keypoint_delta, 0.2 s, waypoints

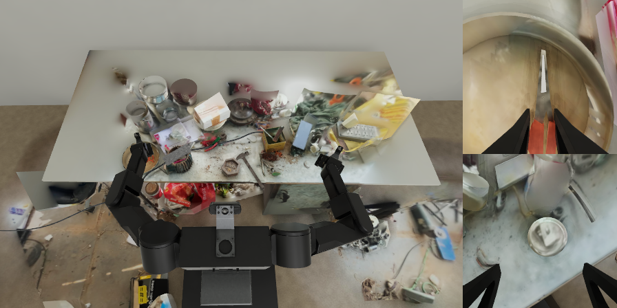R 508 1208 563, 22 90 36, 84 1 -55, 84. L -488 1253 661, -12 94 33, 93 -1 36, 24. Camera 1293, 0 88 47, 100 0 0

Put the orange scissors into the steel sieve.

R505514500498503501505500494 L499511498478502489523502506
